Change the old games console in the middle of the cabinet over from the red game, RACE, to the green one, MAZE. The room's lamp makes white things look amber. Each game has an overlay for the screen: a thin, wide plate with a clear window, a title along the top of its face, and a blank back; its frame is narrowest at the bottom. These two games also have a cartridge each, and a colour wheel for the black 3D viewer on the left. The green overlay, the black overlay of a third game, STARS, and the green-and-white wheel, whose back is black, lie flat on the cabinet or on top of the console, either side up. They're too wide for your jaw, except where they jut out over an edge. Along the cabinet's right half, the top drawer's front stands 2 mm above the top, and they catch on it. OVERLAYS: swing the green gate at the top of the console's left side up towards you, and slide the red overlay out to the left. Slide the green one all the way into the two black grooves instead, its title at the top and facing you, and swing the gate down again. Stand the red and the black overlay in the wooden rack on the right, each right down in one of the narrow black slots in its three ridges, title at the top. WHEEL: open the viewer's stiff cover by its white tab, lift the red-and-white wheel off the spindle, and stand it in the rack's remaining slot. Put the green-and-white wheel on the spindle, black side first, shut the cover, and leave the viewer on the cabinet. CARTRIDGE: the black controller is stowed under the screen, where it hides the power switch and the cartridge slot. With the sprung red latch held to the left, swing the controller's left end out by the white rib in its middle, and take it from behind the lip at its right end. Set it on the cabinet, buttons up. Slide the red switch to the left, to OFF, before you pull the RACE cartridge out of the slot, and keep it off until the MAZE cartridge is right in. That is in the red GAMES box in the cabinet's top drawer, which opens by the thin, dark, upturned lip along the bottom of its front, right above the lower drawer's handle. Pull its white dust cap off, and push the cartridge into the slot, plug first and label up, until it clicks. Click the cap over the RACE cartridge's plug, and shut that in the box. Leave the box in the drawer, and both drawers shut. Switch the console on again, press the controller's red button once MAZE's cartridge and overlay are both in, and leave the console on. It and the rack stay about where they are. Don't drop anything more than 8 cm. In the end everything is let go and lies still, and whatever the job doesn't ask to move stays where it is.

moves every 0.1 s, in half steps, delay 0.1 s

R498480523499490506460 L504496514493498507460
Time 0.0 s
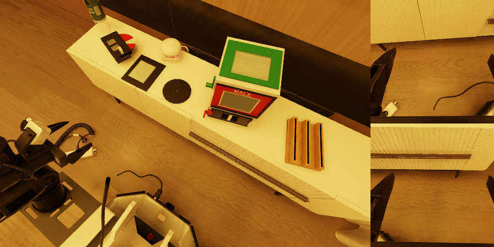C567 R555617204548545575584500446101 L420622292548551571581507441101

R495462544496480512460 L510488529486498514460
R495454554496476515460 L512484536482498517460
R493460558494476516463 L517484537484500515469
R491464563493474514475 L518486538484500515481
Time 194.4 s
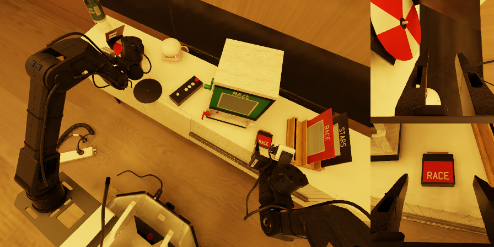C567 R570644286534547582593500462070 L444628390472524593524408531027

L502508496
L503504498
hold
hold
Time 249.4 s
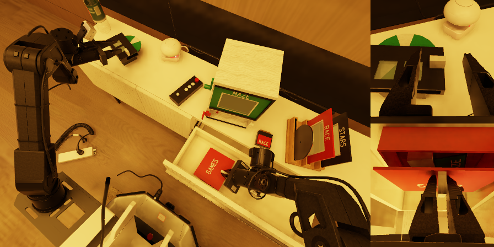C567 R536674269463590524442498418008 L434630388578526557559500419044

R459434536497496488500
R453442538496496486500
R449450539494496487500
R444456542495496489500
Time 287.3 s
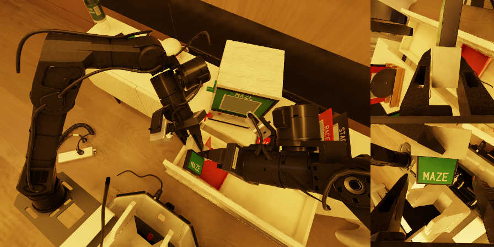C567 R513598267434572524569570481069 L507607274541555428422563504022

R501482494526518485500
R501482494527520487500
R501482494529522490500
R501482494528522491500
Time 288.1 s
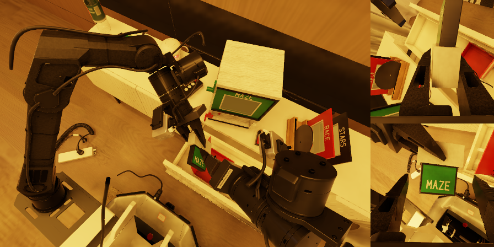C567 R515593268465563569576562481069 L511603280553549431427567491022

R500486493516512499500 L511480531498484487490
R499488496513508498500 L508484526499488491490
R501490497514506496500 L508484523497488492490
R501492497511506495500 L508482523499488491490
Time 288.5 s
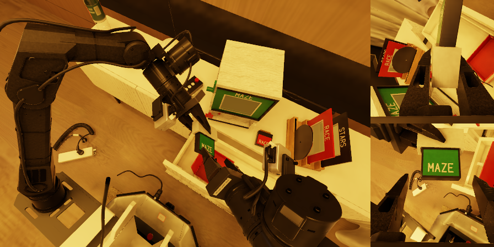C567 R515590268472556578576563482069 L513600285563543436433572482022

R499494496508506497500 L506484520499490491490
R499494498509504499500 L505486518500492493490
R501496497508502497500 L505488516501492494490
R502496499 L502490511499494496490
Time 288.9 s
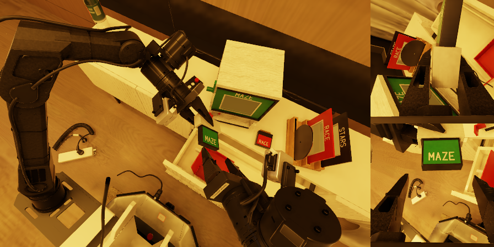C567 R515589268476552582576562483069 L514598288569540439437575478022

R503492498511506495500 L499492506
R504486499521510488500 L499496503
R499490496516506492500 L499496503
R496496493508502497500 L499496503
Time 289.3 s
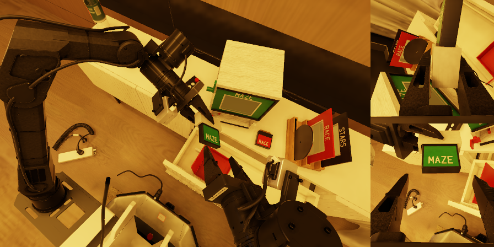C567 R516588268482546587579559485069 L514598289570539440438575477022

R501498497 L499496503
R499498498 L499494503
L499494503
L499494503
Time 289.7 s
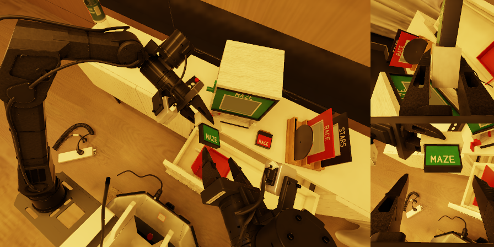C567 R516587267483544588579559485069 L514598289570539440438575477022

L499496503
L499496503
L501496502
L500496500
L500496500
L499496503
L499496503
L501496502
L501496502
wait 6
R497518524509502499500
R490536547516504499500
R490554547509506496500
R488556544499504496500
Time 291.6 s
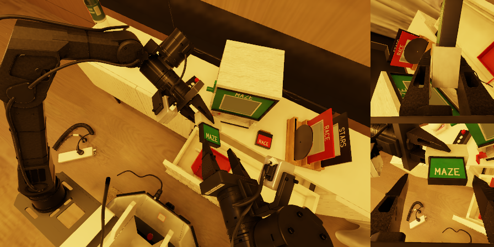C567 R515589274486535593579561489069 L514598289570539440438575477022

R490540547
R495524532
R499512517
R499506506499500498460
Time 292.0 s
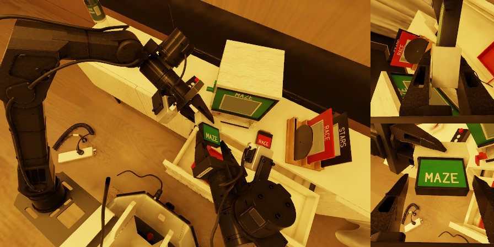C567 R513594279486536592579560488069 L514598289570539440438575477022

R502502503502500499460
R502500503500502500460
R502500503500502500460
R501502502500500500460
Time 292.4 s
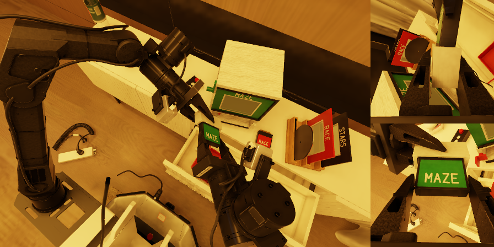C567 R513594279486536592580559489056 L515597289570539440439576477022

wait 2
R501498490
R500496478
R500494460
R501490444 L501504504
R515512476496500493490 L497514535505490504490
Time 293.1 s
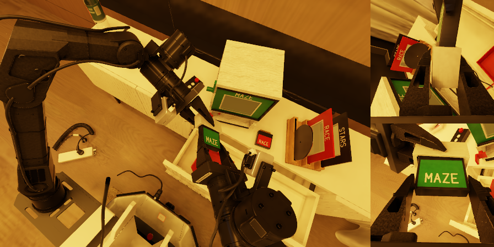C567 R513593274486535593579560489056 L514596285567535435438575477022

R530538513492502484490 L494526571512480507490
R543560536487506477490 L492536594515474509490
R553572537482510473490 L485532589512476511490
R544564541485506481490 L484516556506486506490
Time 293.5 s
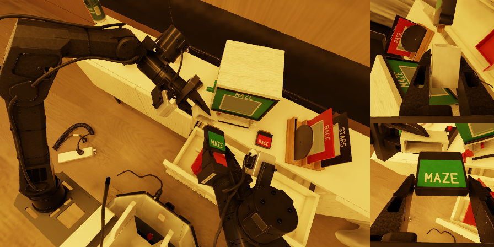C567 R519601278492542590586549484056 L512602298573543447437573473022

R541558537488506482490 L485516550504486507490
R544560533488506482490 L484518552504486507490
R541564530488504482490 L483520554506486506490
R541564526489504483490 L485520553506486506490
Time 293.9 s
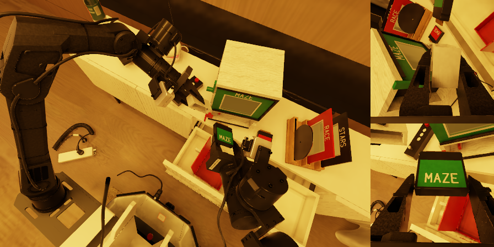C567 R526610283499549587590538480056 L510605307575547454437572470022

R538566525492506481490 L491512530502492503490
R538568528494506480490 L497506509
R532570527494504480490
R535572527495504477490
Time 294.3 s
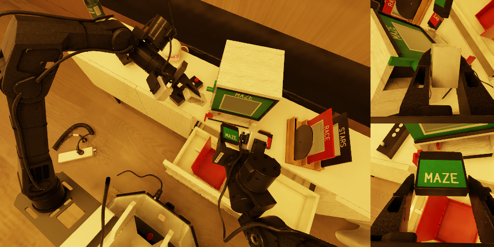C567 R534623289509553585594523476056 L508606312577549459437571468022

R536570529497504478490
R535570527498504479490
R536570529498504479490
R537570531500506478490
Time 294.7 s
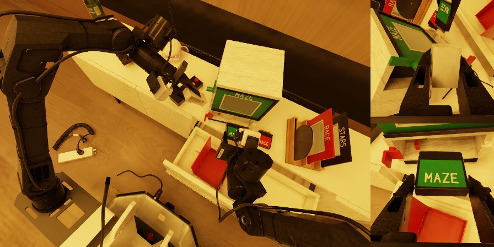C567 R540635294519550584596508474056 L508606312577549459437571468022

R533562528501506483490
R524550532503506491490
R519536536507508493490
R514522536510508493490
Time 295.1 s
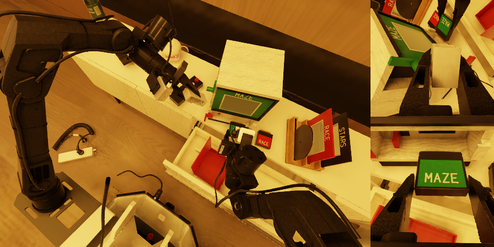C567 R545643300526546585596500470056 L508606312577549459437571468022

R507518522505504497490
R507514517504504499490
R508508519506504498490
R508506519506504498490
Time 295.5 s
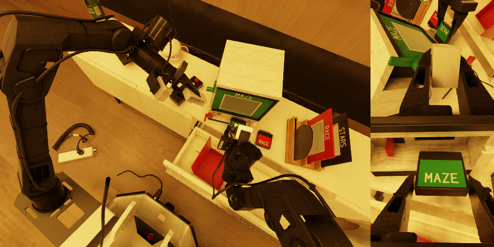C567 R546645304529542586595500468056 L508606312577549459437571468022

R507508517506504498490
R508508516506504498490
R507508514
R507508514503504498490
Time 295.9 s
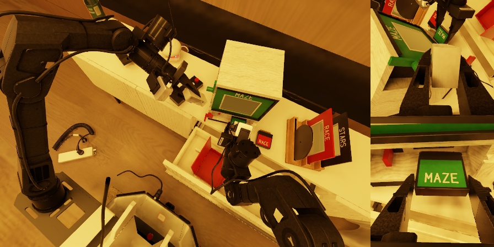C567 R547646307531539587594500466056 L508606312577549459437571468022

R505504511
R504502507
R502500503
R504498502
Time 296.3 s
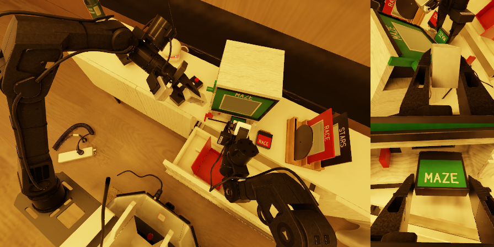C567 R547648308532538587594500465056 L508606312577549459437571468022

R504498502
R504498502
R504498502
R504498502
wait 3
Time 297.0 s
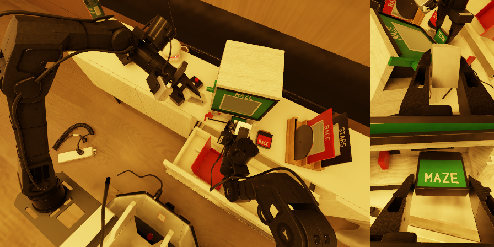C567 R548647308533538587594500465056 L508606312577549459437571468022

hold
R493498504
R489496505
R484496508
R483498507
R490500507
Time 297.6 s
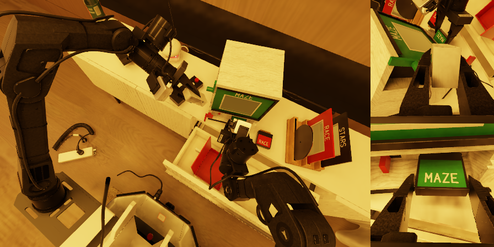C567 R547646310534537587593500464056 L508606312577549459437571468022

R500502507
R501502509
R500502507
hold
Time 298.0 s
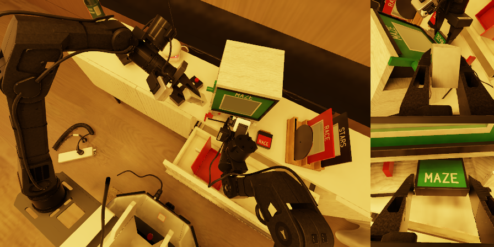C567 R547646311534537587593500464056 L508606312577549459437571468022

hold
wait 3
R501500502
R502500506
R501498509
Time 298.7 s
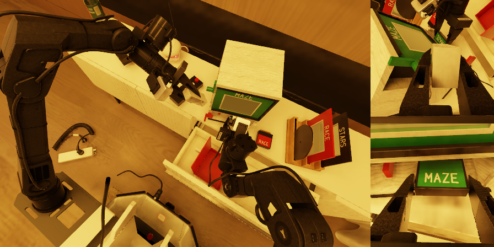C567 R547646312533538587593500464056 L508606312577549459437571468022

R501498509
R501496509
R503496508
R502494506
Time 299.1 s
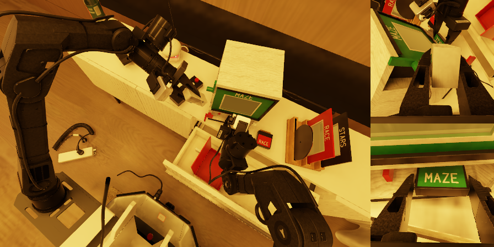C567 R547646313533538586593499464056 L508606312577549459437571468022

R501492502
R500492500
R501494497
R498496497
R497496499504498499490
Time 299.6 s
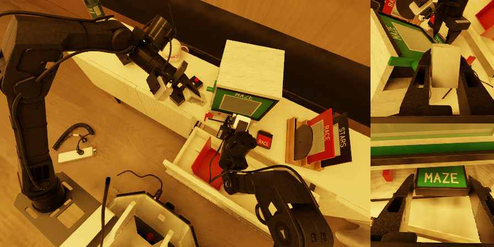C567 R547646313533538586593500464056 L508606312577549459437571468022

R496498505506498498490
R496498508507500500490
R494502509507500500490
R495502511506500498490
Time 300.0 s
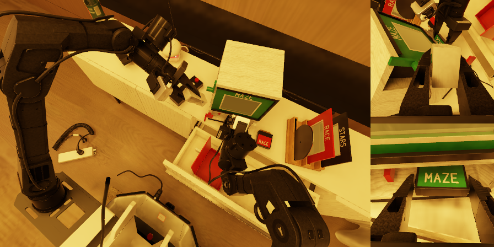C567 R547646313533535588594500465056 L508606312577549459437571468022

R495502511508498497490
R494502506509496499490
R497502502509492499490
R500504500507488500490
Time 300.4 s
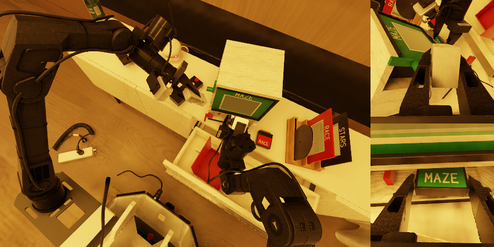C567 R547647315532530590594500466056 L508606312577549459437571468022

R502506499509488499490
R503506498509488496490
R503504501506494498490
R503502505
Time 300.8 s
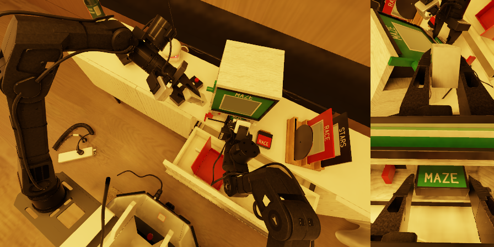C567 R548648315526525593596500473056 L508606312577549459437571468022

hold
R501500504
R502500506
R500500507
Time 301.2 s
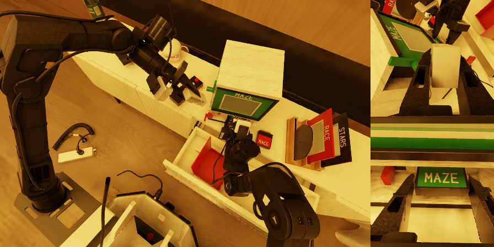C567 R548648316526525593596500473056 L508606312577549459437571468022

R500500500
R500500500
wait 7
R499500503
hold
hold
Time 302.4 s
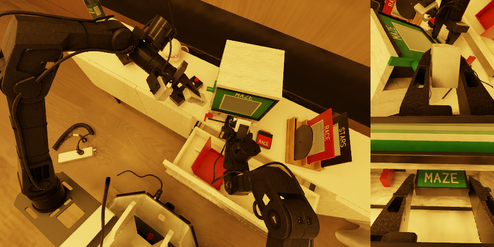C567 R548648316526525593596500473056 L508606312577549459437571468022

hold
R504500514
R504500517
R504498514
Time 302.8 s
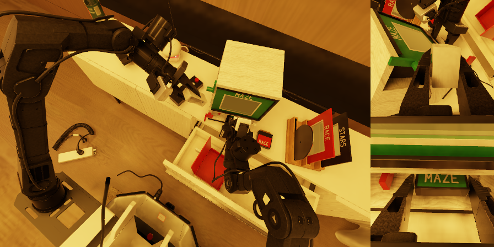C567 R549648318526525593596500474056 L508606312577549459437571468022

R503498508
R503498508
R503498508
R502498511
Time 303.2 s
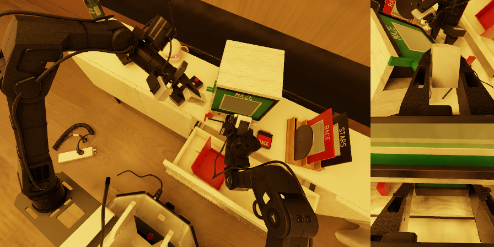C567 R549648320526525593596500474056 L508606312577549459437571468022

R502498511
R502498511
R504498509
R502498511
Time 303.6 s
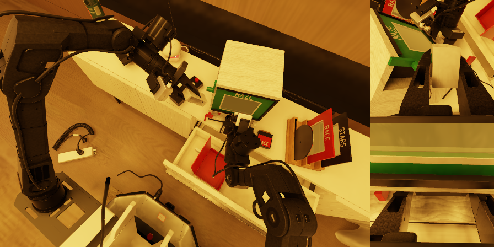C567 R550648321526525593596500473056 L508606312577549459437571468022

R501500509
R503496508
R502496503
hold
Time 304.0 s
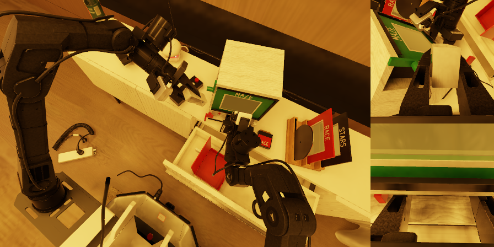C567 R550648322526525593596500473056 L508606312577549459437571468022

R501498502
hold
R501498502
hold
R502498503
R502498506
R502498506
R500500500
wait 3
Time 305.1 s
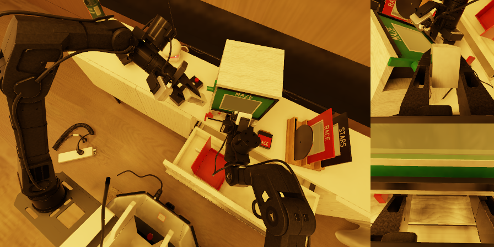C567 R550648322526525593596500473056 L508606312577549459437571468022

hold
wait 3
R500500500498500501514
R500500500498500501511
R500500500500500500509
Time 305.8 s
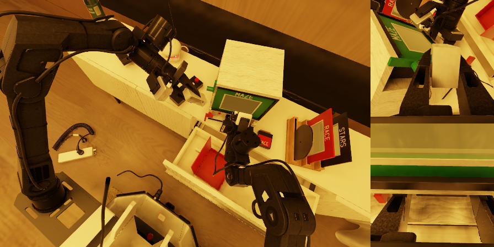C567 R549648322525525594596501474066 L508606312577549459437571468022

hold
hold
hold
hold
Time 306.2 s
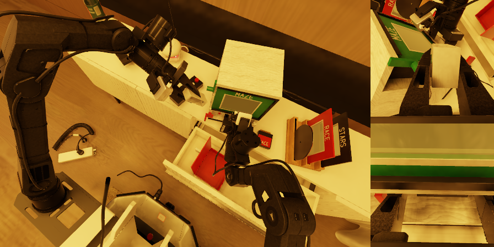C567 R549648322525524594596501474066 L508606312577549459437571468022

hold
R493498483
R487494466
R485496455
R482492454
R460492464491500501460
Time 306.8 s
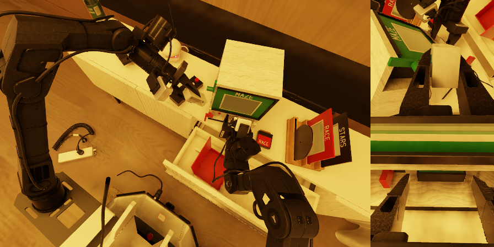C567 R548647315526524594596501473066 L508606312577549459437571468022

R443494475485498503460
R432490485488494503474
R460490493494498502493
R468496502
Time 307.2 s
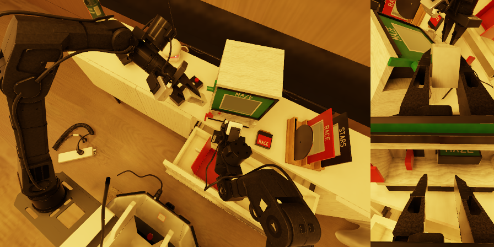C567 R540647311525532591596500473026 L508606312577549459437571468022

R470498505
R467500508
R468502507
R473504506
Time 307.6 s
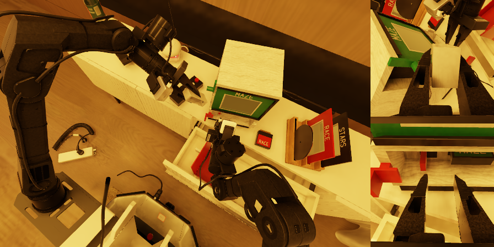C567 R535646312526532591596500473026 L508606312577549459437571468022

R477502505
R479502504
R479502504
R479502504
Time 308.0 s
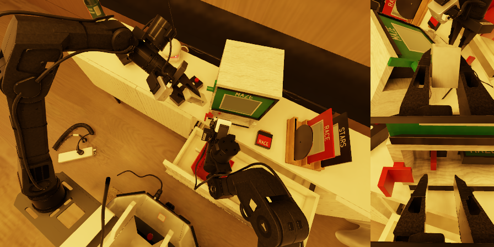C567 R532646313526532591596500473026 L508606312577549459437571468022

R482502502
R488502501
R496502501
hold
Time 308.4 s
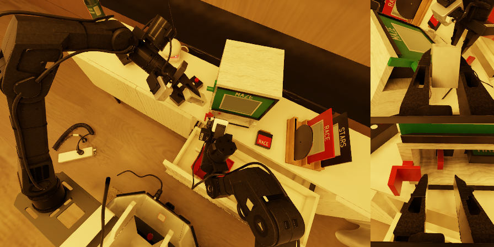C567 R530647314525532591596500473026 L508606312577549459437571468022

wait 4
R504508517504498499500
R509516532511498498500
R514520536509500496500
R513524534508500497500
R511518531506500498500
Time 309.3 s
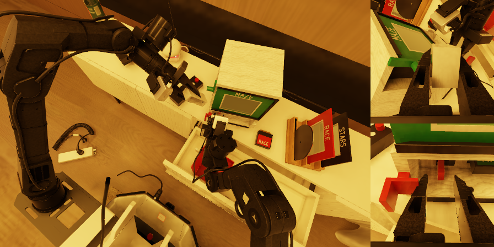C567 R532648320526526593596500474026 L508606312577549459437571468022

R508514531506498498500
R503510519
R502508506
R497504499499500498475
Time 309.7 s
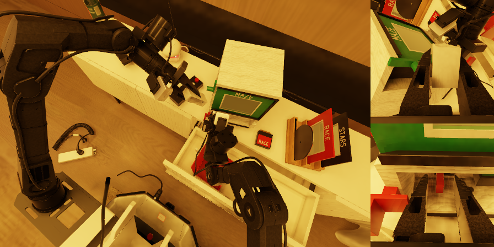C567 R533650324526523594596500474025 L508606312577549459437571468022

R497502499497498499475
R497502499498498501489
R497502499498500501493
R499504498498500501493
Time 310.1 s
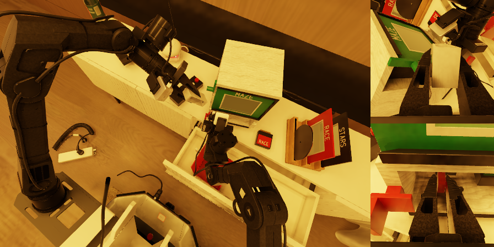C567 R533650324525523594597500474008 L508606312577549459437571468022

R497502499500500500493
R506500498
R512498497
R518498495
R523500495
R524500493
R526500492
R520500494
